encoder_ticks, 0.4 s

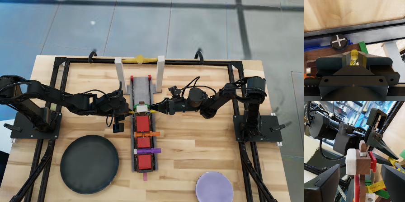R joints -14 110 30 81 -18 61, 55 -17 150, -7 100 0, 46 4 -89, 49. L joints 13 89 35 9 -6 9, 58 86 70, 18 -69 -70, 98 7 17, 13. Camera -307 -1 1037, 40 -1 -92, 1 -100 2
1884,3301,2386,2974,1840,2736,49,2191,3056,2451,2150,1977,2150,13

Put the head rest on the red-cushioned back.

1870,3268,2320,2975,1811,2578,50,2191,3056,2451,2150,1977,2150,0
